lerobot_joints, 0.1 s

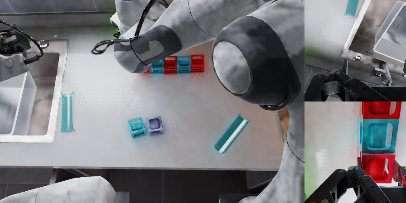R joints 12 32 21 -117 -20 146 -44, 494 100 37, 0 0 -100, -100 -1 0, 45. L joints 16 -44 10 -158 8 132 -4, 349 402 314, 27 11 -96, -39 92 0, 88. Camera -2 2 912, 37 7 -92, 2 -100 -7
{"right_j1.pos": 11.8, "right_j2.pos": 31.9, "right_j3.pos": 21.4, "right_j4.pos": -116.6, "right_j5.pos": -20.4, "right_j6.pos": 145.7, "right_j7.pos": -44.3, "right_grip.pos": 51, "left_j1.pos": 15.6, "left_j2.pos": -44.0, "left_j3.pos": 10.2, "left_j4.pos": -158.3, "left_j5.pos": 7.8, "left_j6.pos": 132.0, "left_j7.pos": -4.0, "left_grip.pos": 100}

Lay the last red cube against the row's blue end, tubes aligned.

{"right_j1.pos": 11.8, "right_j2.pos": 31.8, "right_j3.pos": 21.4, "right_j4.pos": -116.6, "right_j5.pos": -20.4, "right_j6.pos": 145.7, "right_j7.pos": -44.3, "right_grip.pos": 13, "left_j1.pos": 15.6, "left_j2.pos": -44.0, "left_j3.pos": 10.2, "left_j4.pos": -158.3, "left_j5.pos": 7.8, "left_j6.pos": 132.0, "left_j7.pos": -4.0, "left_grip.pos": 100}
